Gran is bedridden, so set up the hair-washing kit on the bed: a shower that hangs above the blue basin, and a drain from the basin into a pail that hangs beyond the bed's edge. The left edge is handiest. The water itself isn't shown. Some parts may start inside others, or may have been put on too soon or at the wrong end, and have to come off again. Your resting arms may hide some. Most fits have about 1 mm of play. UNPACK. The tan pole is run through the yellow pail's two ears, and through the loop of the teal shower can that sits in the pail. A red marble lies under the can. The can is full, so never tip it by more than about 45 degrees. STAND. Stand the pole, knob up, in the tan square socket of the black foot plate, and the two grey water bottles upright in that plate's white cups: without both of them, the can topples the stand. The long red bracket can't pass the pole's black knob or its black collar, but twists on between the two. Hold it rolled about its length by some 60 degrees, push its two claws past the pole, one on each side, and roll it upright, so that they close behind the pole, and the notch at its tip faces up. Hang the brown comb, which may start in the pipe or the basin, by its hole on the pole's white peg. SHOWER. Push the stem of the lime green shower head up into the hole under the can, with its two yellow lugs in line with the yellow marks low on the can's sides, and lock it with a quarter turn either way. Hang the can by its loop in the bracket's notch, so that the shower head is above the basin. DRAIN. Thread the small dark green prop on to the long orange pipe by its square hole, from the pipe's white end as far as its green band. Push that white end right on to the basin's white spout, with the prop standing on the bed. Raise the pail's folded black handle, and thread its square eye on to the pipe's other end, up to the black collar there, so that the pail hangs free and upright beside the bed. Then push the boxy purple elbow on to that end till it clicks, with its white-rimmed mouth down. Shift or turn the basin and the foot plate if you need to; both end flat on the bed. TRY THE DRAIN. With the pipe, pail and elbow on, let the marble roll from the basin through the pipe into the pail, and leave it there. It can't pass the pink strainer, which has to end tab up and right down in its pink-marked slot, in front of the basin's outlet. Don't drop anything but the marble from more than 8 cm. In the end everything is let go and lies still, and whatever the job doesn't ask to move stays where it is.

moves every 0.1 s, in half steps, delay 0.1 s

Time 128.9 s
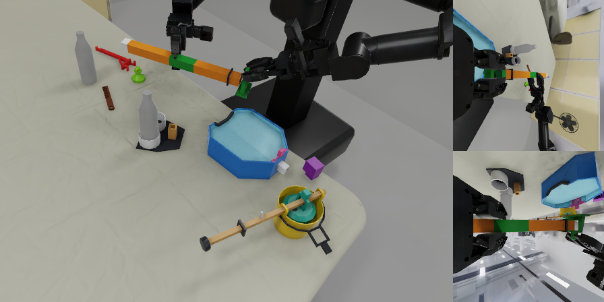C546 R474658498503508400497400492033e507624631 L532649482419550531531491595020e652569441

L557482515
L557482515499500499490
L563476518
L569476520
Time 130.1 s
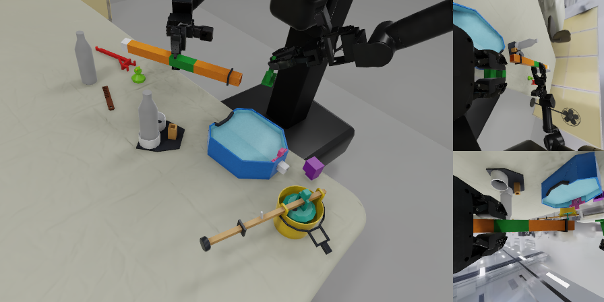C546 R474658498503508400497400492033e507624631 L551644494419551529531495595020e650550442

L436522536
L453510524
L454510523499498504490
L446522529
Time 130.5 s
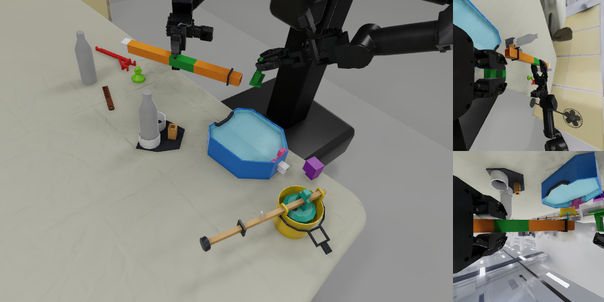C546 R474658498503508400497400492033e507624631 L542650500419551529531495595020e653569442

L435520535500500506490
L455510518
L457514517
L447524524497500503490
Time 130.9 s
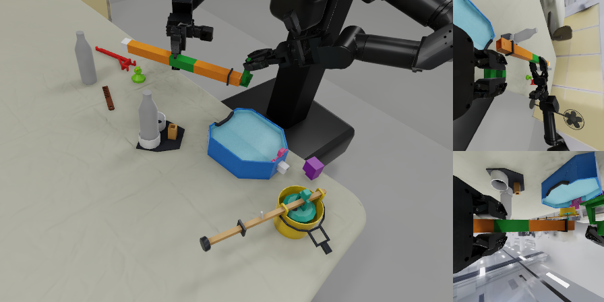C546 R474658498503508400497400492033e507624631 L533655505419551529531496595020e652590445

L436524530
L458514518
L462514517
L455522521497500500490
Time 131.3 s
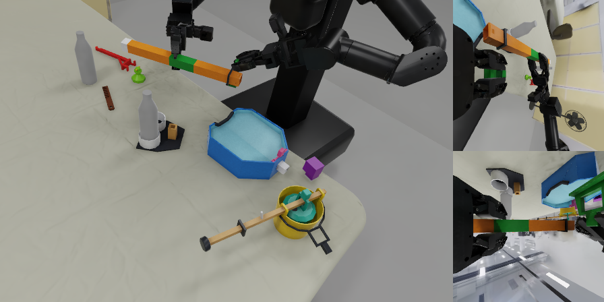C546 R474658498503508400497400492033e507624631 L523660510418550528531497595020e647607451

L449524529
L446522526
L447532524497500503490
L450540524e462554541
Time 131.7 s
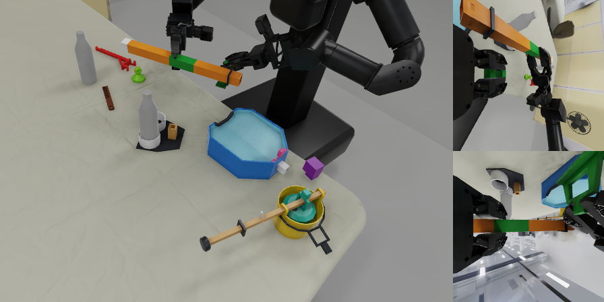C546 R474658498503508400497400492033e507624631 L514666515418551528532499595020e639620457

L457542523e467546541
L483552509
L505564494
L514556491
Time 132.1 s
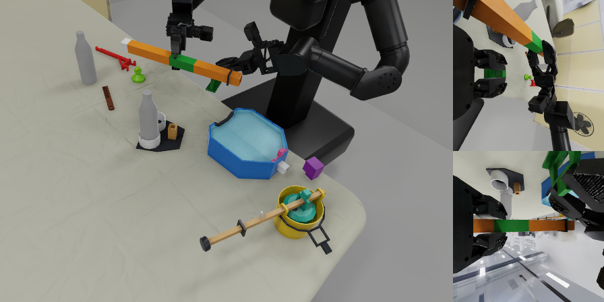C546 R474658498503508400497400492033e507624631 L507675518418550528532500595020e634627463

L517556488
L517554488
L522556488
L514532494
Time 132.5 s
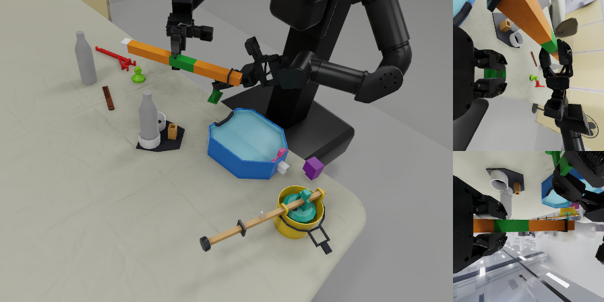C546 R474658498503508400497400492033e507624631 L510686516418550528532500595020e636627464

L508526494
L504526496
L506528497
L503520500
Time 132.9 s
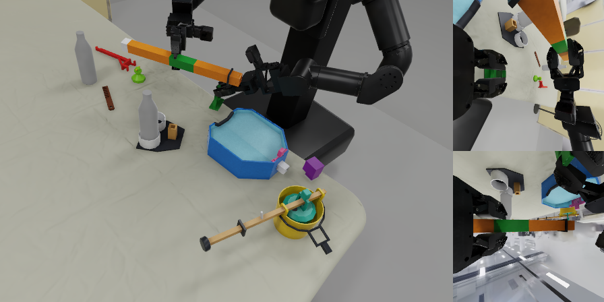C546 R474658498503508400497400492033e507624631 L512693514418550528532500595020e637627465

L503512500
L501510501
L500510503
L499514501
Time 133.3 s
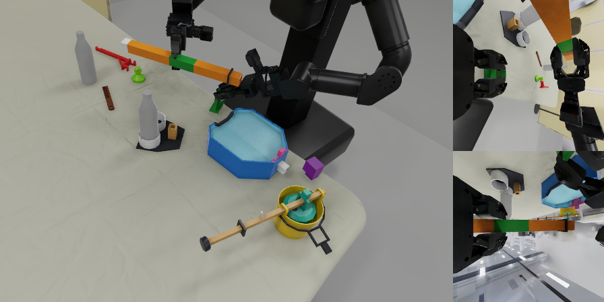C546 R474658498503508400497400492033e507624631 L512696514418550527532500595020e637628465

L499512501
L499510501
L499504501
hold
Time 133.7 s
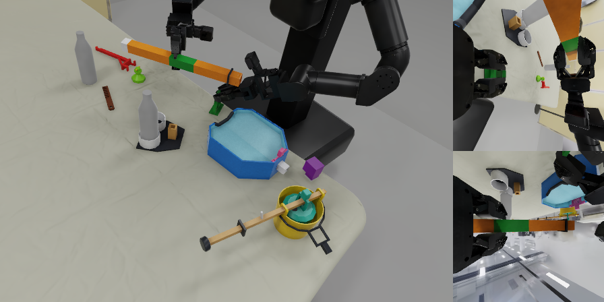C546 R474658498503508400497400492033e507624631 L512698514418551528532500595020e636629466

hold
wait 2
L501500501499500501520
L501500501499500501520
L500500500500500500518
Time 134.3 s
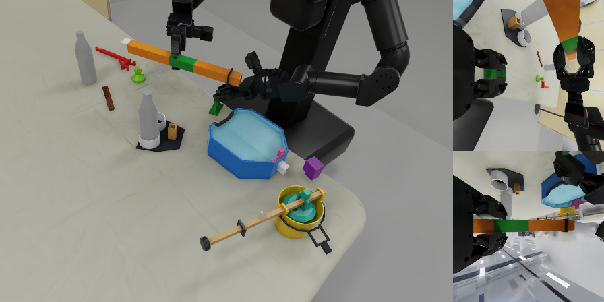C546 R474658498503508400497400492033e507624631 L512698515418550527532500595026e636629466

L500500497500500500508
hold
hold
hold
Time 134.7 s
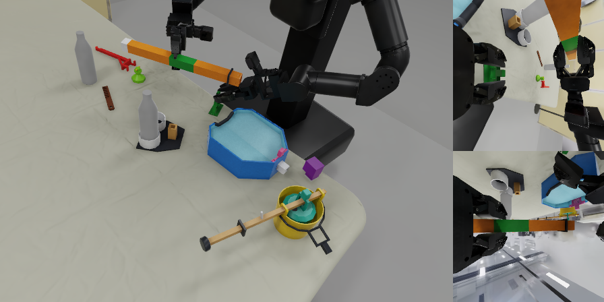C546 R474658498503508400497400492033e507624631 L512698515418550528532500595038e637628466

hold
L521488492
L541476486
L552470486
L552468486
L532482492
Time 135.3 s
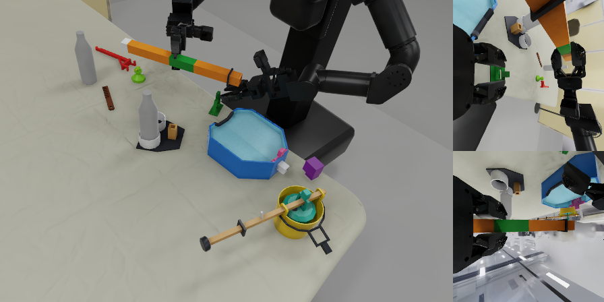C546 R474658498503508400497400492033e507624631 L519693512418550527532501595038e642623463

L511494500
L502498504
hold
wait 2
L524488486498500496514
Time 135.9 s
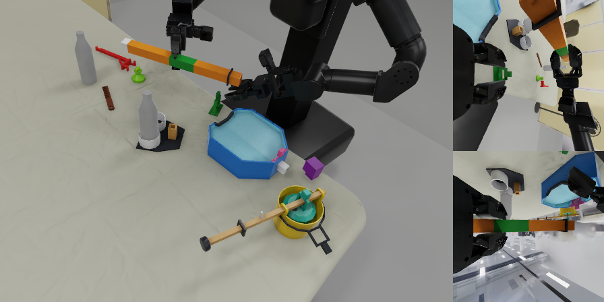C546 R474658498503508400497400492033e507624631 L522692511418550527532500595038e645619460

L546478469498502493514
L555476459497504492511
L536486473497504494505
L536484476497504494500
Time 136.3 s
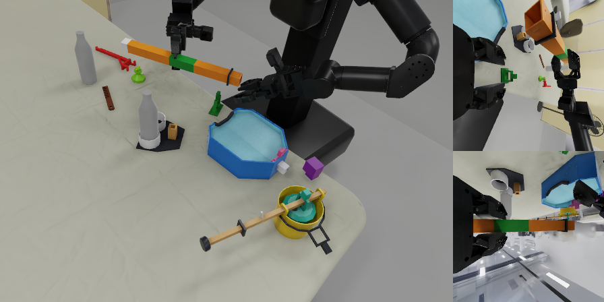C546 R474658498503508400497400492033e507624631 L530689505421554528533500594051e649610455

L549478469498504493500
L558476458496506493500
L537484475497504494500
L537484475497504494500
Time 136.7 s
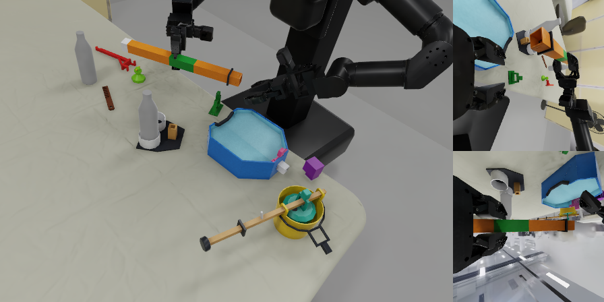C546 R474658498503508400497400492033e507624631 L539685499424558529536501593051e653598449

L546476469497504492500
L555476459495504490500
L542466458494508489500
L537462452492510485500
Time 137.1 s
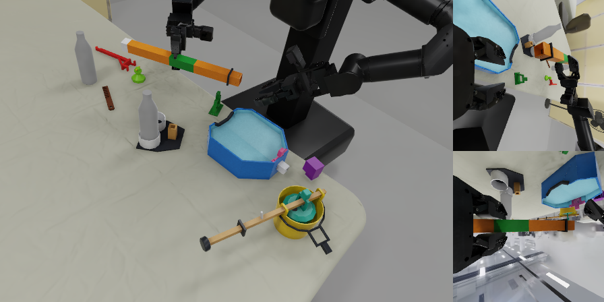C546 R474658498503508400497400492033e507624631 L549680492428563530539500592051e654584445

L520458453493508488500
L507456452491508486500
L500450450491510483500
L491442445490512485500
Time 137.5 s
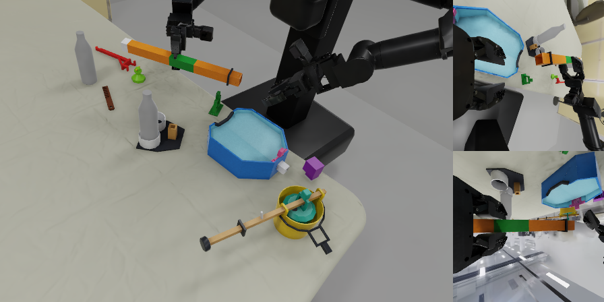C546 R474658498503508400497400492033e507624631 L554672483439572531545499589051e653568441

L490460461493508490500
R526504510500502500490 L487458461493508490500
R552508521500506500490 L492452459492510485500e490472496
R572512529500508497490 L483440445487510485500e490482496
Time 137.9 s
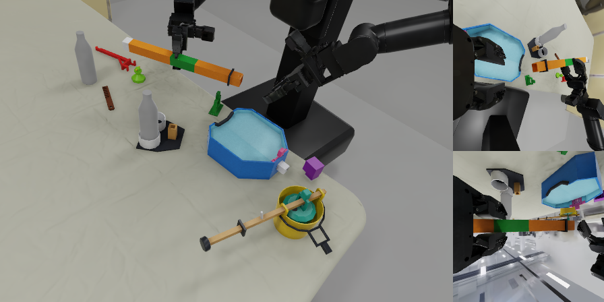C546 R476658499501508400498400492033e510623633 L553664475449580532550498586051e652561441

R547506520500506497490 L489460465493508490500
R544506511501508499490 L483458465494508492500
R548510507501514501490 L489454457492508485500
R570516508500514497490 L477440446488510486500
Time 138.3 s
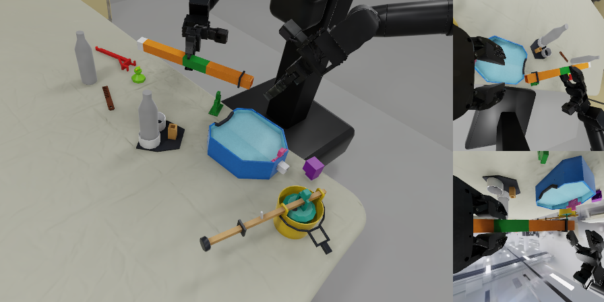C546 R486660502495508401497400492033e521622637 L553655467461587531556495583051e650563440

R550510505500508497490 L479456464493506493500
R545514490500514497490 L465460470494506495500
R549522474501522499490 L471466464491510483500
R564524470500520494490 L457464470490510488500
